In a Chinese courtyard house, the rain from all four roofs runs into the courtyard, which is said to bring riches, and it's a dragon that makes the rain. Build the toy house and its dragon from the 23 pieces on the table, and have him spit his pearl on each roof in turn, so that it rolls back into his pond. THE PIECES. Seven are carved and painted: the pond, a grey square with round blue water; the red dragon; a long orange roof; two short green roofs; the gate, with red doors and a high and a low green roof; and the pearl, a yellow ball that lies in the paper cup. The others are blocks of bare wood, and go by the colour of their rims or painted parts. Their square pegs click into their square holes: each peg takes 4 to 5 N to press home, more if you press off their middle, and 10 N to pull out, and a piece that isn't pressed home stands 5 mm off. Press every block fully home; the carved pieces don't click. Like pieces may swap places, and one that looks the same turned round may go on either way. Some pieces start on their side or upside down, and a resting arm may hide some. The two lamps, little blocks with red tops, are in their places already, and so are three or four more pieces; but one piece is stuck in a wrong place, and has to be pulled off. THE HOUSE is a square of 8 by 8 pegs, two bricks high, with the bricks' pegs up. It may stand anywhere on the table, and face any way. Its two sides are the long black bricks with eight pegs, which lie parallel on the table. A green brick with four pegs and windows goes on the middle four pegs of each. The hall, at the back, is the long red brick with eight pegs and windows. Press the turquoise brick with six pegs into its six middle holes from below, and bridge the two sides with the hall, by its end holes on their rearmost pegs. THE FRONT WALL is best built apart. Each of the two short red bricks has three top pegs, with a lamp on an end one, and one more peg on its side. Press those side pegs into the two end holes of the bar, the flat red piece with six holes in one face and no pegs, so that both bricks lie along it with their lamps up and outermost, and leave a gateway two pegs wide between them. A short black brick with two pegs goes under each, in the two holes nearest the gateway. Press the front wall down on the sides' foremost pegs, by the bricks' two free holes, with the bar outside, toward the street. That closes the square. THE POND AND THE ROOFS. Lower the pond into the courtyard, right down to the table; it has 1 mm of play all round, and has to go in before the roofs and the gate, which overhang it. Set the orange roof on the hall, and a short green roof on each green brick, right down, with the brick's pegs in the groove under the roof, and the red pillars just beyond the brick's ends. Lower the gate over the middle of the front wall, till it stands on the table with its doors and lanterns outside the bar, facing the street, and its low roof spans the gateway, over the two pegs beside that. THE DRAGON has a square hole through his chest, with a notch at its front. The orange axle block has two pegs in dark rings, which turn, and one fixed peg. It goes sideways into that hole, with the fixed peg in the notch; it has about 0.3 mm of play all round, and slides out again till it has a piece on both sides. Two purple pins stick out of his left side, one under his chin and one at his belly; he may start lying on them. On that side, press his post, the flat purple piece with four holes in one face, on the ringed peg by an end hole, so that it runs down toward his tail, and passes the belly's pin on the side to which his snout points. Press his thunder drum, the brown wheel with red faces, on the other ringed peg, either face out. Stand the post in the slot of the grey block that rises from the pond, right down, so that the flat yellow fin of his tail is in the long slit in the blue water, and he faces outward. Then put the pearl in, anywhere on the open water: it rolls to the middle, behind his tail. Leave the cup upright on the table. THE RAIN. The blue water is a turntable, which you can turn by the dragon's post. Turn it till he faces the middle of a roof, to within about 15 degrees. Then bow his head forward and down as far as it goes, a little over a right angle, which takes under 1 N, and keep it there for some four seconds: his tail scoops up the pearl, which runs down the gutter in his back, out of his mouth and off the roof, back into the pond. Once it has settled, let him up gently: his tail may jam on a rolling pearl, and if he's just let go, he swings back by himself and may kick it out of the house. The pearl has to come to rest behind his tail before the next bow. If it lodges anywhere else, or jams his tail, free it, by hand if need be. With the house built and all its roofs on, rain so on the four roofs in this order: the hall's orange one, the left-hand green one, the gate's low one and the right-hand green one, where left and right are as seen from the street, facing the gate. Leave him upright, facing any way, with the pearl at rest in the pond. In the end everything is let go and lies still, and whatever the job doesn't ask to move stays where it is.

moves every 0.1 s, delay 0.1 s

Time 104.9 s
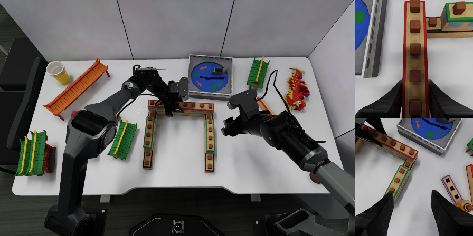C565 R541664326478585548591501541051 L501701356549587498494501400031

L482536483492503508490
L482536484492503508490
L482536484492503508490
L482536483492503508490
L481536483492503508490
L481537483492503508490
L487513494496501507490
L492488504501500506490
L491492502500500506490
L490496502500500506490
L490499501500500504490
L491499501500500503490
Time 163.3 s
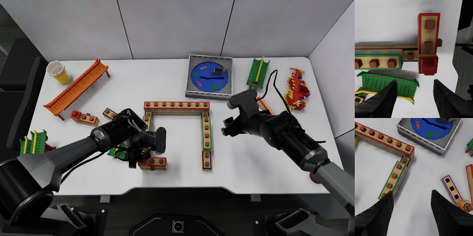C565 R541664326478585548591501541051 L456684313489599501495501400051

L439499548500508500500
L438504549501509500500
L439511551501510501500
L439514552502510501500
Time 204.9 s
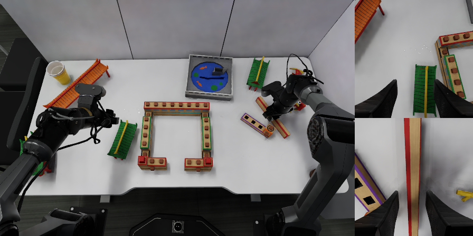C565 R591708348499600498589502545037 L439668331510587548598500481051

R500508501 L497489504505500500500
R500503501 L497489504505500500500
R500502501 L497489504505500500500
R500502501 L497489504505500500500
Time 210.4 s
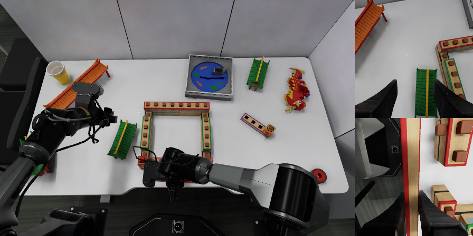C565 R495699285502600499504501600016 L438666332510585552598501481051

R499521514
R499508516
R499502512
R497499507
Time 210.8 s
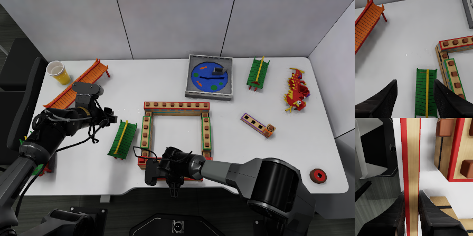C565 R495703288502600498503501600016 L438666332510585552598501481051

R496498504
R496499503
R497499503
R497499503
R497499503
R497499503
R497499503
R497499503
R497499502
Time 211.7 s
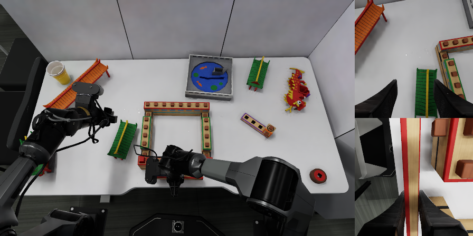C565 R495702289502600499503501600016 L438666332510585552598501481051

R498499502
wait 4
R499499503
R499499506501501500490
R499499507
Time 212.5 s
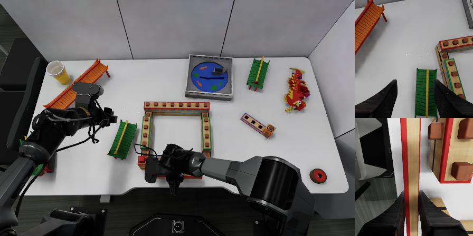C565 R494702290501600499503501600016 L438666332510585552598501481051

R501500508
R502500507
R503501506
R502500504
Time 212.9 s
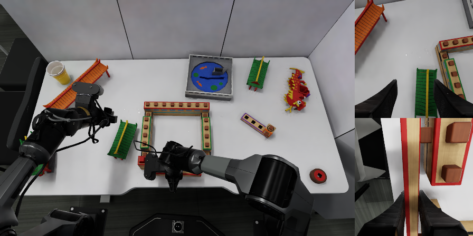C565 R494702291500600499503501600016 L438666332510585552598501481051

R503500504
R503499504
R503499504
R503499504
R503499504
R503499504
R503500504
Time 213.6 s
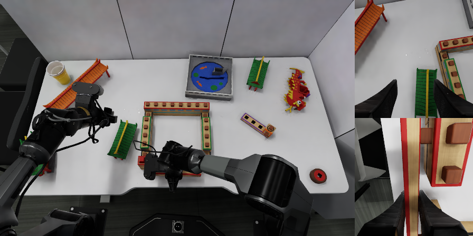C565 R494702291500600499503501600016 L438666332510585552598501481051

R503500504
R502500503
R502500503
R502500503
R502500503
R502500503
R502500503
R501500503
R501500502
R501500502
hold
R502500504
R504500506502500499490
R505500505
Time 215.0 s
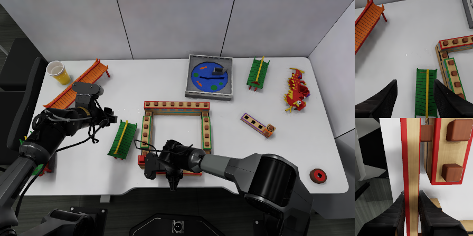C565 R495702292501600499503501600016 L438666332510585552598501481051

R505500503
R504500502
R503500501
hold
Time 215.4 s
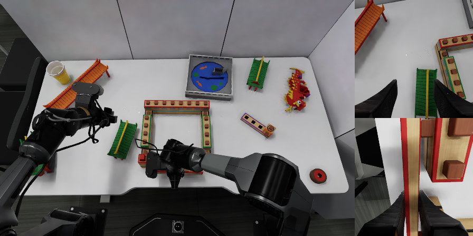C565 R495702293502600500503500600016 L438666332510585552598501481051

hold
hold
R497498503501500502490
R492497506502500504490
R490496506502500504490
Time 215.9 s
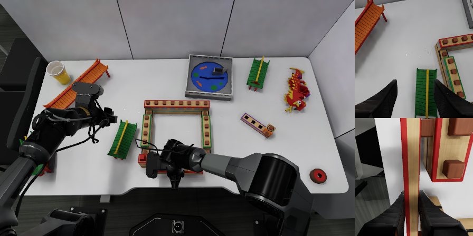C565 R495702294502600500503500600016 L438666332510585552598501481051

R489496506502500504490
R490496504501501504490
R491496503501501504490
R491497501501501503490
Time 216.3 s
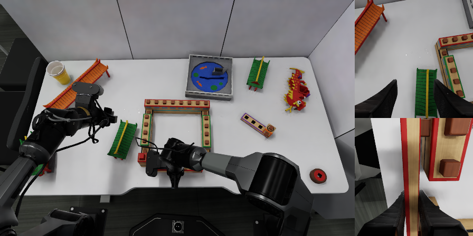C565 R495702295500600501504499600016 L438666332510585552598501481051

R491497499
R491497499
R491497499
R491497499
R491497499
R492497499
R492497499
R493497499
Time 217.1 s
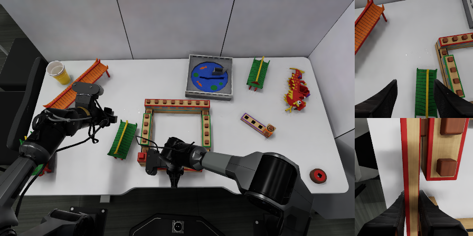C565 R495702296500600502505498600016 L438666332510585552598501481051

R493497498
R494497498
R494497498
R494497499
R494498499
R494497499
R494497499
R494497499
R494497498
R494497498
R495498499
R495498499
R495498499
R496498499
R496498499500499502540
R496498499500499502540
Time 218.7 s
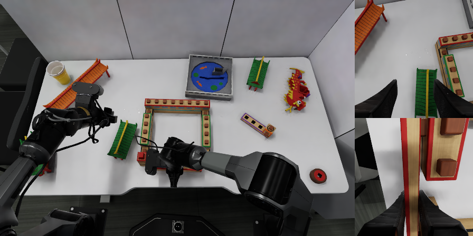C565 R494702296499600502505498600023 L438666332510585552598501481051

R497498498500499501540
R503501495499499499540
R505502494498500498540
R506503494498500498526
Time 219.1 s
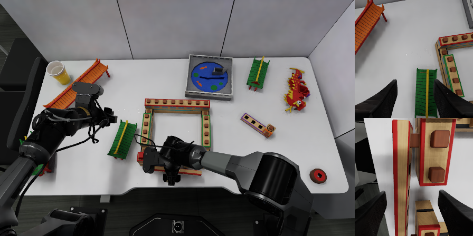C565 R492701297496600504504496600088 L438666332510585552598501481051

R506503494498500498509
R506503494498500498500
R506503494498500497500
R506503493498500497500
R506503494498500497500
R506503494498499497500
R506495493498499497500
R506487493498500497500
R509480494498500497500
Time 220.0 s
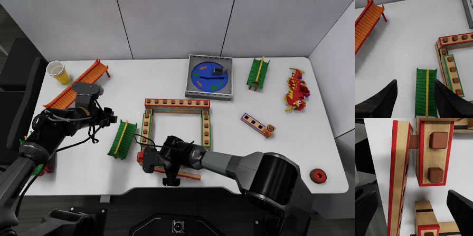C565 R491699298495600504504496600097 L438666332510585552598501481051

R514476495497500496500
R531481499496500491500
R546486504495500487500
R548498504495500487500
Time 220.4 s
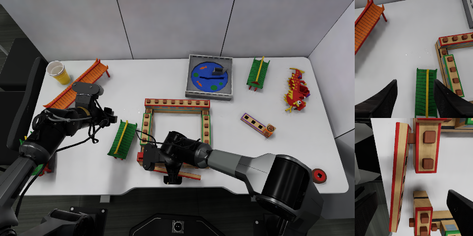C565 R496691299498600504504496600097 L438666332510585552598501481051

R544508502495500488500
R531518497495499491500
R521523494496499493500
R514525493496499495500
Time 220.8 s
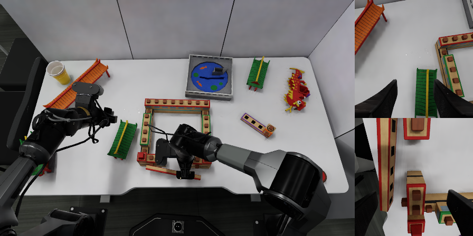C565 R505693300506600501504498600097 L438666332510585552598501481051

R511529494497500496500
R510528495497500496500
R510526495497500496500
R509519495497500497500
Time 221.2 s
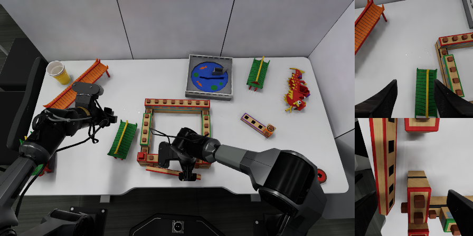C565 R506699300506600501504499600097 L438666332510585552598501481051

R509513495497500497500
R508510494497500496500
R508509493497500496500
R508508493497500496500
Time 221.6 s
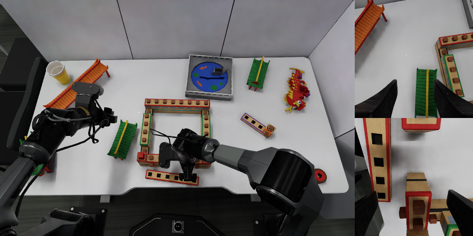C565 R506700301506600501504499600097 L438666332510585552598501481051

R508508494497500496500
R508508494497500496500
R508508493497500497500
R508507493497500497500
R508507494497500496500
R508507493497500496500
R508507493497500496500
R508507493497500496500
R508507493497500496500
R508507494497500496500
R508507494497500497500
R506505495
R505504496
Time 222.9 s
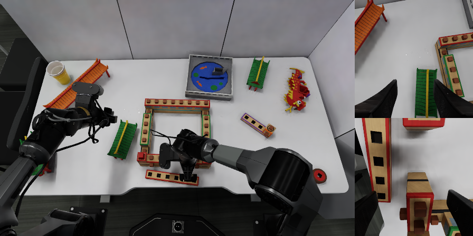C565 R507702300507600500504499600097 L438666332510585552598501481051

R504503496
R504503496
R504503496
R504503497
R504503496
R504503496
R504503496
R504503496499501498460
R504503496499501498460
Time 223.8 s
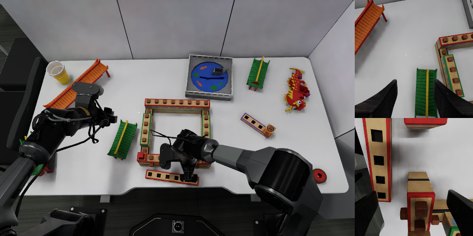C565 R507702300508600500504500600074 L438666332510585552598501481051

R503502497499501499460
R503502498499500499460
R503502498499500499460
R503502495498500498464
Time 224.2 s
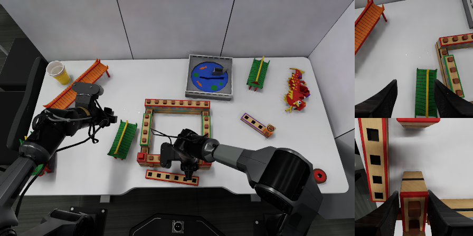C565 R507702301507600501504498600031 L438666332510585552598501481051

R503502493498501498469
R503502493498501498469
R503502493498500498469
R503502493498500498490
R503502493498500498490
R503502493498500498490
R503502493498500498490
R503502493498500498490
R503502494498500498490
R503502494
R503502494
R503502494
R503502494
R503502494
R503502494
R503502495
R503502495
R503501495498500498521
R503501495498500498521
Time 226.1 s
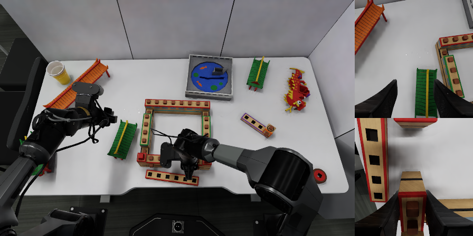C565 R507702301507600501504498600034 L438666332510585552598501481051

R503501496498500499517
R499500503
R499500504
R499500504
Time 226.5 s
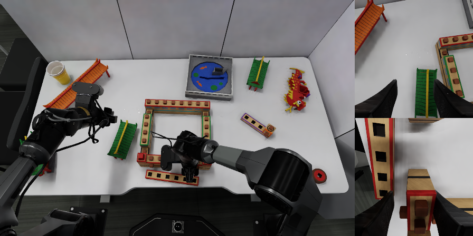C565 R508702299510600499503501600051 L438666332510585552598501481051

R498500504
R499500504
R499500504
R498492504
R498484504
R493474501501502502500
R488465499501502503500
R468467489502505506500
R450473479503508509500
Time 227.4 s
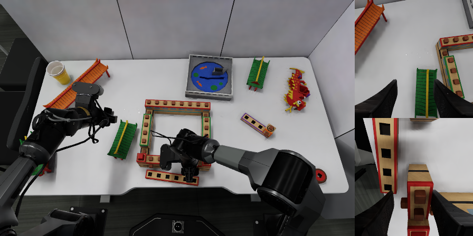C565 R507697297511599498505502600051 L438666332510585552598501481051

R448492476503509510500
R455509478502508509500
R470517488501505507500
R478518493500503506500
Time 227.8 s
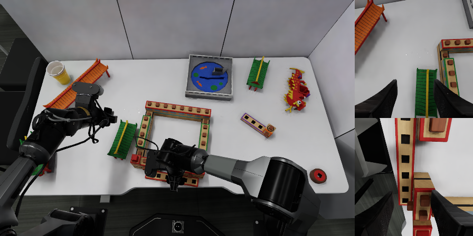C565 R496696290507600500514499599051 L438666332510585552598501481051

R483512497500501506500
R484512497500500505500
R484512497500500505500
R484511497500500505500
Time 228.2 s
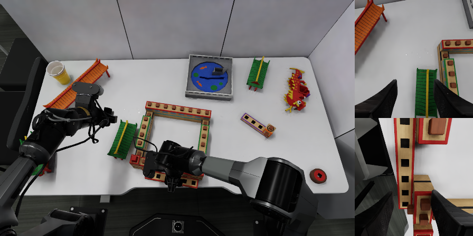C565 R496696290506600500515499599051 L438666332510585552598501481051

R484511497500500505500
R484512497500499505500
R484512497500499505500
R484511497500499505500
R483518494500502506500
R482525492500504506500
R482534493500503506500
R483542493499501505500
R484546493499499505500
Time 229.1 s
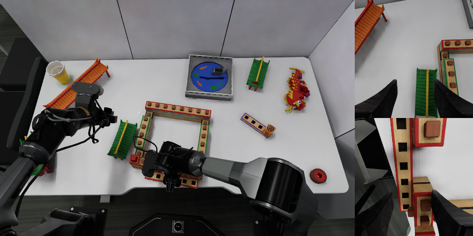C565 R495696291504600502520498598051 L438666332510585552598501481051

R484548493499499505500
R484548493499499505500
R485547493498498504500
R485547493498498504500
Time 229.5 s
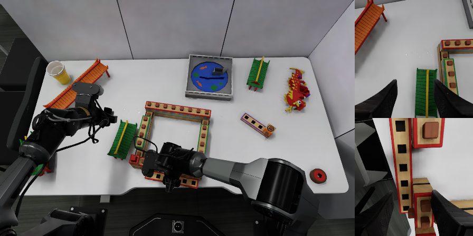C565 R495696291503600503520497598051 L438666332510585552598501481051

R485547493498498504500
R485546493498498504500
R485547493498498504500
R485547493498498504500
R485546493498498504500
R500500500500500500500
hold
R500507498
R498509499
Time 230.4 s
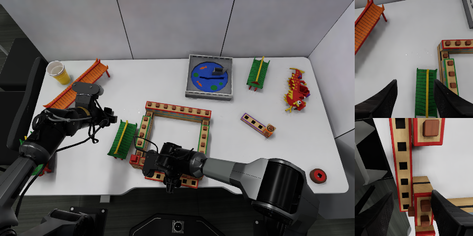C565 R495696291504600502520497598051 L438666332510585552598501481051

R498509499
R498504499499500500505
R499499499499500500505
R500496501
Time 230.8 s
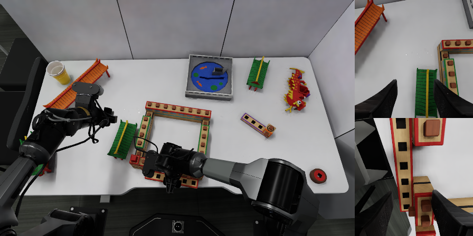C565 R495696290504600502520497598056 L438666332510585552598501481051

R502493505499499502500
R507494509498499503500
R511494513498498503500
R512494514499499504500
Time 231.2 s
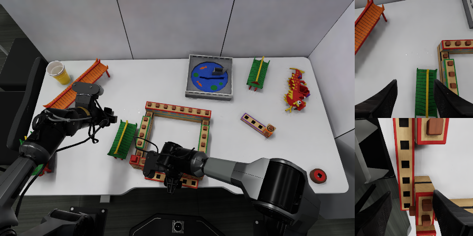C565 R497696290504600499518501598056 L438666332510585552598501481051

R510494516500499504500
R505495514501500504500
R499495512502500504500
R496495511502500504500
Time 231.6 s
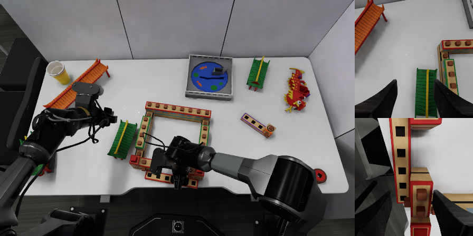C565 R501696291504600496517503599056 L438666332510585552598501481051

R495494510503500504500
R495494510503500504500
R494494510503501504500
R494494510503501504500
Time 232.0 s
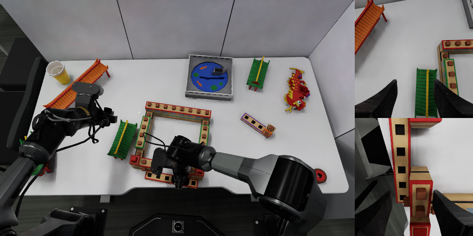C565 R501696291504600496517503598056 L438666332510585552598501481051

R494494510503501504500
R494494511503501505500
R494494511503501505500
R495494509503500504500
R495494508503500504500
R495494508503500504500
R494495508503500504500
R494495508503500504500
R494495508503500504500
R494495508503500503500
R494495508503500503500
R494495508503500504500
R494495508502500504500
R494495508502500504500
R494495508503500503500
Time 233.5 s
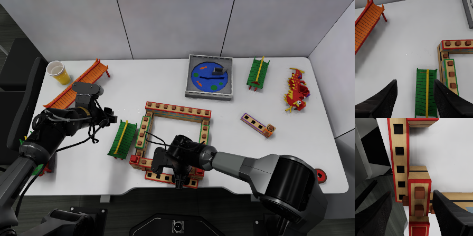C565 R501696292504600496517504598056 L438666332510585552598501481051

R494495508503500503500
R494495508503500503500
R494494508503500504500
R495492508503500504500
R496488509503500504500
R496487509503500503500
R496489509503500503500
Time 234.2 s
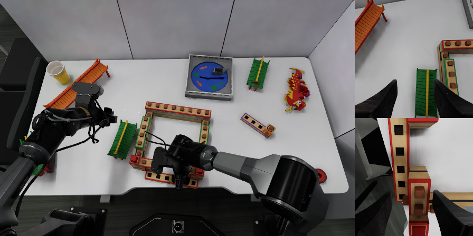C565 R501695292503600496517503599056 L438666332510585552598501481051

R495491509503500503500
R496491509503500503500
R495491509503500503500
R495492509503500503500
R496492509503500503500
R496492509503500503500
R496492509503500503500
R496492509503500503500
R496493509503500503500
R496494508503500502500
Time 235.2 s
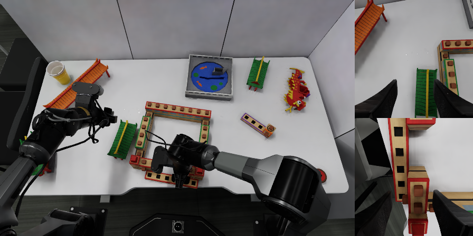C565 R501694292502600497517502598056 L438666332510585552598501481051

R496496506
R497497504
R497497504
R497497503
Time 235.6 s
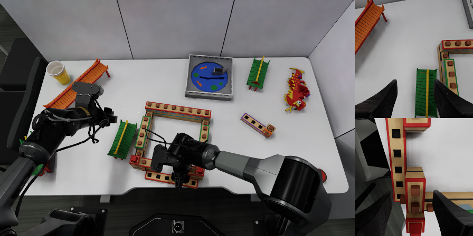C565 R501693293501600498517502599056 L438666332510585552598501481051

R497497503
R497498503
R497498503
R497498503
R497498503
R498498504
R498498503
R498498502
R498499501
R499499501
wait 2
R500504501
R500509502
R501515502
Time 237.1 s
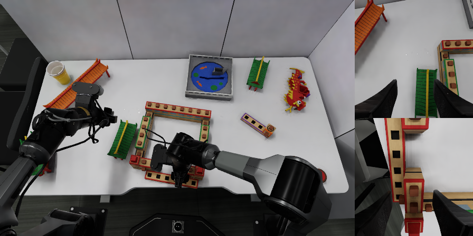C565 R500693294501600499517501599056 L438666332510585552598501481051

R502521502
R503523502
R503522502
R502515502
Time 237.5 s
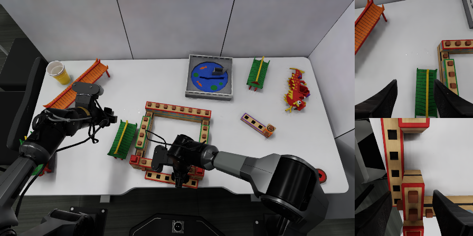C565 R501698294500600499517501599056 L438666332510585552598501481051

R502510501
R502507501
R502507500
R502507500
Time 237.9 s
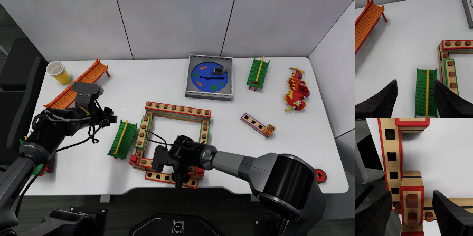C565 R501699294500600499517501599056 L438666332510585552598501481051

R502507500
R502507500
R503507500
R502505500
R501503501
R500502501
